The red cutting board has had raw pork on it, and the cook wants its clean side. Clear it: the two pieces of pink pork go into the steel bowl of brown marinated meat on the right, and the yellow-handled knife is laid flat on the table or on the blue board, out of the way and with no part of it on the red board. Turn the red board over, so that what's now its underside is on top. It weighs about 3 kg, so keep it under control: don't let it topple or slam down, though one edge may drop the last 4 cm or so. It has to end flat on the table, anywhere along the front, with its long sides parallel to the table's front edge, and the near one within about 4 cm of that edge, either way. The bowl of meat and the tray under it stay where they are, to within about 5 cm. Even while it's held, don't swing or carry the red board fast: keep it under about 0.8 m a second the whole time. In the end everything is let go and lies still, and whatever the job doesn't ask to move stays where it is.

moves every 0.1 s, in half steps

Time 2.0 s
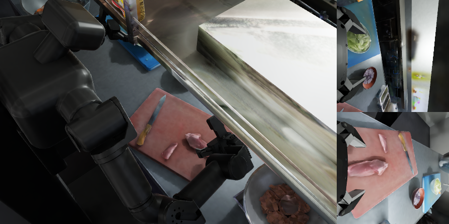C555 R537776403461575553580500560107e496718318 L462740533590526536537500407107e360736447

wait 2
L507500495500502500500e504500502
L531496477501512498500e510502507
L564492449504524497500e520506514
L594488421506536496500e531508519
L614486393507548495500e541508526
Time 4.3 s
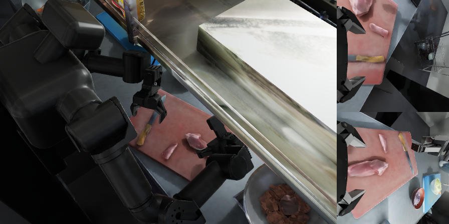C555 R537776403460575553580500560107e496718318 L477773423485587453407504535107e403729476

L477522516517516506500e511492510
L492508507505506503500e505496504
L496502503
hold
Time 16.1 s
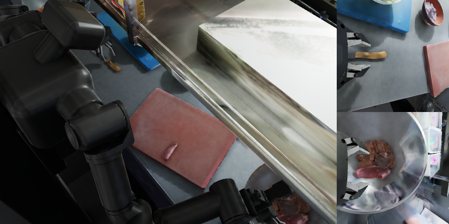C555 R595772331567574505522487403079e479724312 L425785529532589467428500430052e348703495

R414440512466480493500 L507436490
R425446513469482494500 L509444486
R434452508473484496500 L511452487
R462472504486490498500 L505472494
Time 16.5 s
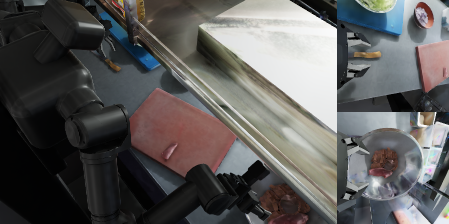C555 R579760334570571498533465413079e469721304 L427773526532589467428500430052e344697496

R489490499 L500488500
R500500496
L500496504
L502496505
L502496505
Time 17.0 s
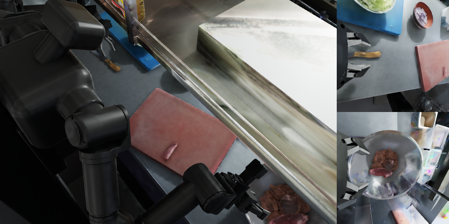C555 R578760334570571497534463413079e468721303 L427773526532589467428500431052e343696496

L500498504
hold
hold
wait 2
R500498518500496500500e504498500
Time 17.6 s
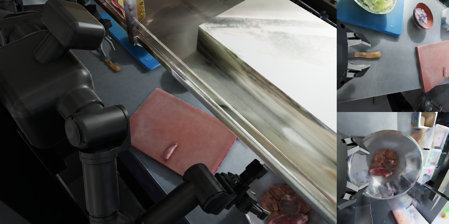C555 R578760334570571498534463413079e469720303 L427772526532589467428500430052e344696496

R497496565501482498500e514492494
R489496630502464496500e527482486
R462504681504448497500e536470480
R418520707505438503500e543462476
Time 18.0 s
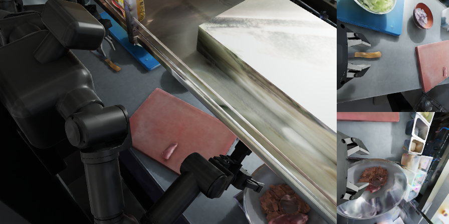C555 R574759362570569519556464425079e475716300 L427772526532589467428500430052e344696496

R370538706508434511500e547454476
R325554684508434520500e549450477
R293564645505438527500e550448480
R277564599504446533500e546446482
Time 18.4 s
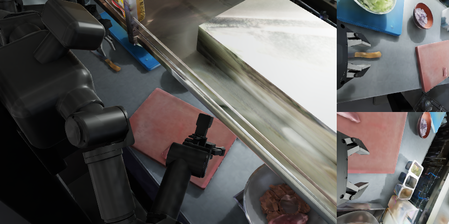C555 R544768394548574548584476451079e483707296 L427772526532589467428500430052e344696496

R283556554501458536500e540450486
R310546517498468532500e534456490
R353532501499478526500e526464492
R409520492498488519500e515478496
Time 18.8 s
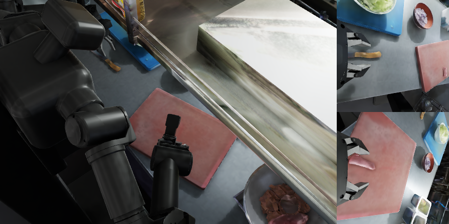C555 R505777401517581556596498473079e490698294 L427772526532589467428500430052e344696496

R461508494498496508500e505492498
R489500499
R493500501
R496500500
R496500500
R496498500
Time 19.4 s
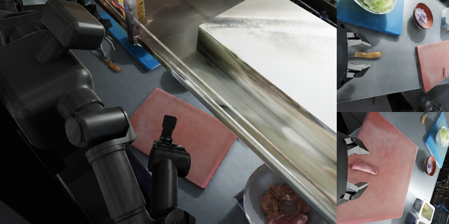C555 R502778400515581556597500474079e491697293 L427772526532589467428500430052e344696496

hold
hold
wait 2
R499506502500510500500
R498510504500518500500
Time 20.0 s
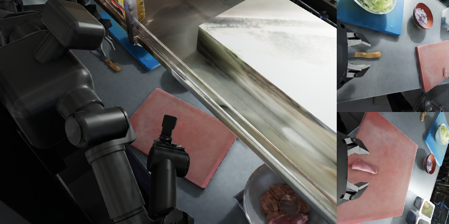C555 R502778401517581556596499471079e490698293 L427772526532589467428500430052e344696496

R491516505499526502500
R493518505499532502500
R492522507501526503500
R495526506501520503500
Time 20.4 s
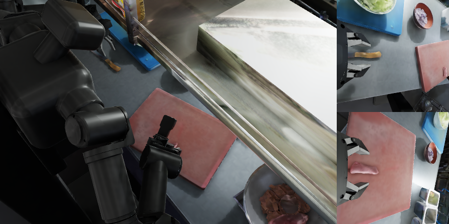C555 R501782402528582551588500452079e481707295 L427772526532589467428500430052e344696496

R501532507500510500500
R504536511
R505532509
R505528509
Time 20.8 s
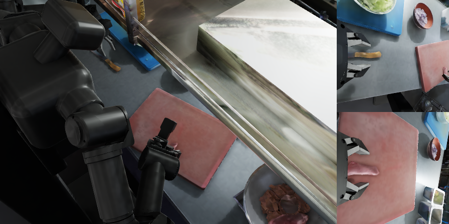C555 R502787403529581550586500450079e478711297 L427772526532589467428500430052e344696496

R504516506502500501494
R501506503502500501494
R500502500500500500487
R500502500498500499487
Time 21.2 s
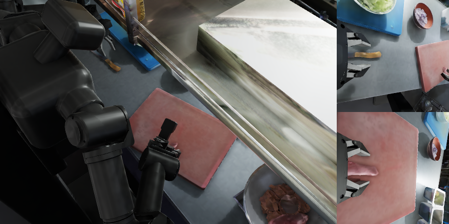C555 R502789404529581551586500450069e478712298 L427772526532589467428500430052e344696496

R500502500498500499487
R501504498499500502487
R500504496499500502487
R500506496498500499487
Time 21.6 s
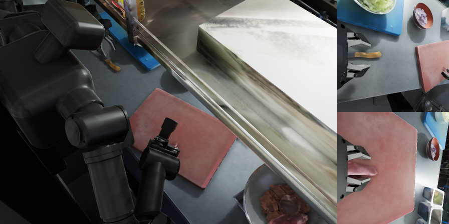C555 R503788405529581551586501450053e478713298 L427772526532589467428500430052e344696496

R498508495497500501487
R496508494497500501487
R497510492497500501487
R498510490497500501487
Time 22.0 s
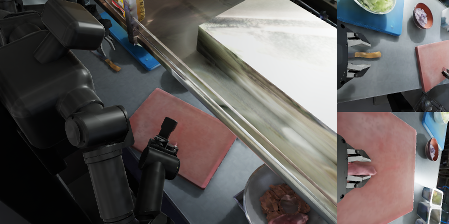C555 R503788405529580552586501450041e478713298 L427772526532589467428500430052e344696496

R498510490497500501487
R496510489496500500487
R496510489495500502487
R496512489495500502487
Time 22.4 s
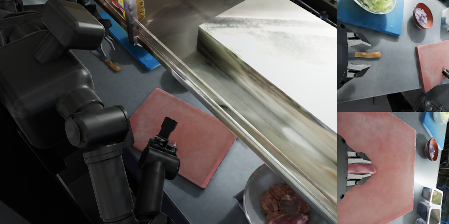C555 R503787405529580552586501450030e478713298 L427772526532589467428500430052e344696496

R498512490496500500487
R498512490496500500487
R496512489496500500494
R498512490497500501494
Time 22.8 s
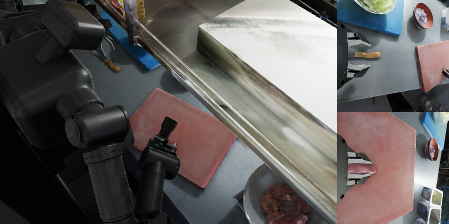C555 R502787405529580552586501450028e478713298 L427772526532589467428500430052e344696496

R498510490497500501494
R497508488496500500504
R497504488
R498502490
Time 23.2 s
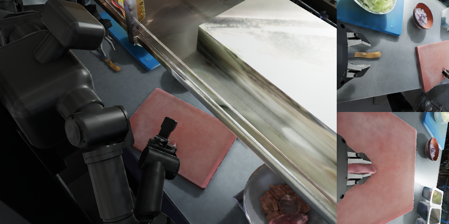C555 R502787405530581551586500449028e478712298 L427772526532589467428500430052e344696496

R502482492
R506462492
R515428496
R518408495
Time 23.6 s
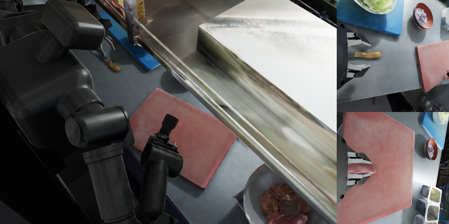C555 R503781402528582549586501449028e480709296 L427772526532589467428500430052e344696496

R520400496
R520402496
R519414498
R517426497
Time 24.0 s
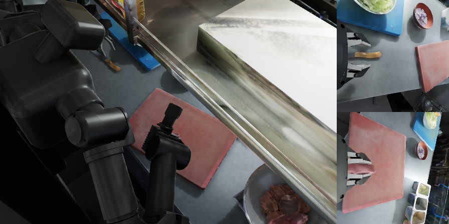C555 R506761401528582550586501449028e486702293 L427772526532589467428500430052e344696496

R511458501
R505484503
R501496503
R501496503
R501496503
R501496503
R501496503
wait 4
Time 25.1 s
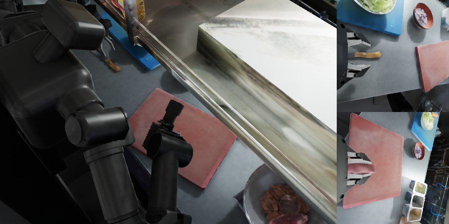C555 R507758401529581550586500450028e487700293 L427772526532589467428500430052e344696496

R521500501501502498500e499502502
R580498500503508488500e497514507
R659494492503518475500e493528514
R721484473503528470500e494542526
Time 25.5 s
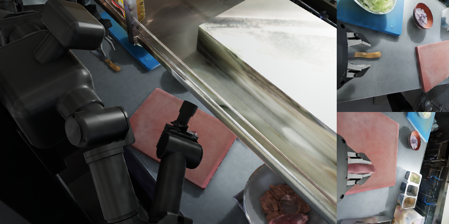C555 R528757400542577549582491443028e487704296 L427772526532589467428500430052e344696496

R761472441503538470500e498552537
R772466400503548475500e500556547
R752474364505554485500e502558556
R710492339508556497500e507556563
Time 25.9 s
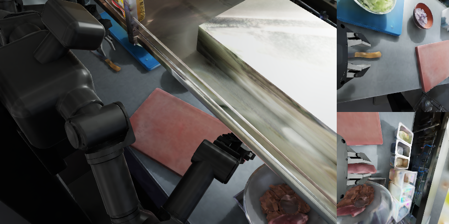C555 R580753377566569531558481420028e487714305 L427772526532589467428500430052e344696496

R656516333513554511500e510550567
R600540351517548519500e512544568
R556554383518540522500e513534562
R524554423516530521500e512524550
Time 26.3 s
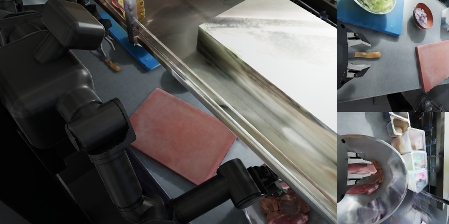C555 R598761349564575518532495405028e489722316 L427772526532589467428500430052e344696496

R508538460513518515500e508514530
R502516487506508505500e503506512
R499506497
R497504501
